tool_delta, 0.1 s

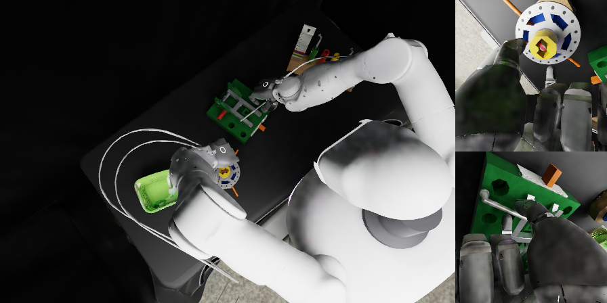R 115 1136 406, -2 99 -12, 62 -8 -78, 15, tips -40 -84 193, -38 -105 193, -22 -78 94, -2 -80 88, 17 -86 79. L -25 1036 146, -11 99 -13, 64 17 75, 51, tips -57 67 193, -56 129 193, -27 82 91, -7 83 86, 12 89 76. Camera 1208, -1 98 20, 100 1 0

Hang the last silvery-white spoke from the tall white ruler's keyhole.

R499500502501500499496t501498499i500500500 L500500500500500500503i500500500
